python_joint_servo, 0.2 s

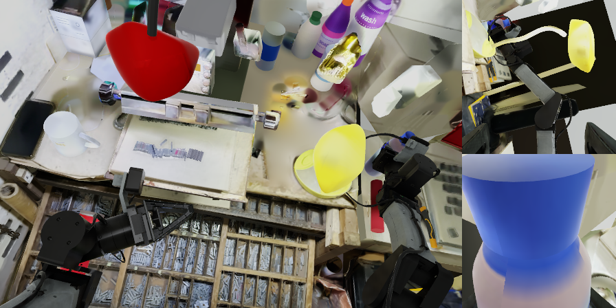R joints -13 170 137 13 -6 -1, 729 -392 12, 94 -12 -33, -14 -99 -2, 50. L joints 4 81 15 69 58 -80, 305 108 197, 58 -81 3, -19 -10 98, 68. Camera 143 50 732, 50 2 -87, 26 -96 13
right.servo_j([-0.235, 2.962, 2.395, 0.232, -0.104, -0.015])
right.gripper.move(0.050)
left.servo_j([0.078, 1.410, 0.266, 1.202, 1.021, -1.401])
left.gripper.move(0.068)

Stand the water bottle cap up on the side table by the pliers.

right.servo_j([-0.239, 2.991, 2.460, 0.254, -0.079, -0.016])
right.gripper.move(0.009)
left.servo_j([0.077, 1.407, 0.261, 1.212, 1.012, -1.407])
